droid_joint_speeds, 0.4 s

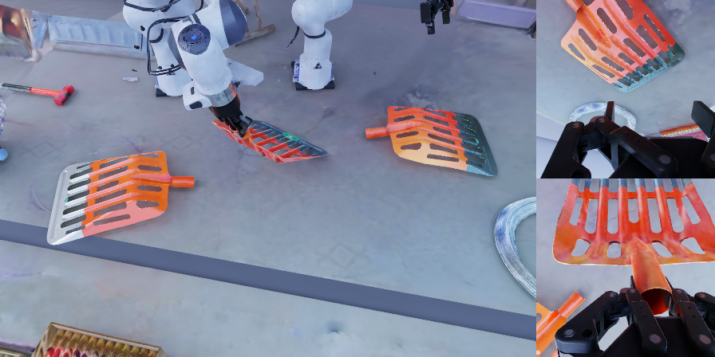R joints 5 26 17 -81 8 100 59, 599 -35 290, -21 20 -96, 66 75 1, 29. L joints 28 -47 21 -151 17 133 -2, 278 636 391, 35 29 -89, -62 78 1, 88. Camera 1358 -15 1011, -63 5 -78, 8 100 0

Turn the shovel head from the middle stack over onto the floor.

[-0.06, 0.26, -0.03, 0.16, 0.04, -0.01, -0.13, 1.00, 0.00, 0.00, 0.00, 0.00, 0.00, 0.00, 0.00, 0.00]
